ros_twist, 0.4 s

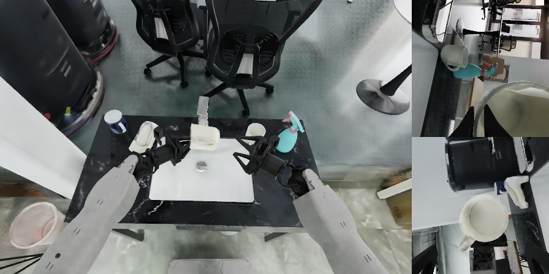R 485 -60 233, 56 82 -9, -14 -1 -99, 88. L 531 94 190, 56 -81 -19, 15 -13 98, 10. Base. Head 0 58. Camera 158 59 814, 53 -2 -85, 0 -100 2

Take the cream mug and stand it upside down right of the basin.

right_twist: {linear: {x: 0.003, y: 0.002, z: 0.003}, angular: {x: 0.01, y: -0.01, z: -0.01}}
right_gripper: {position: 0.090}
left_twist: {linear: {x: 0.000, y: -0.051, z: -0.008}, angular: {x: -0.15, y: 0.01, z: -0.01}}
left_gripper: {position: 0.000}
cmd_vel: {linear: {x: 0.000, y: 0.000}, angular: {z: 0.000}}
head: {pan: 0.00, tilt: 0.00}
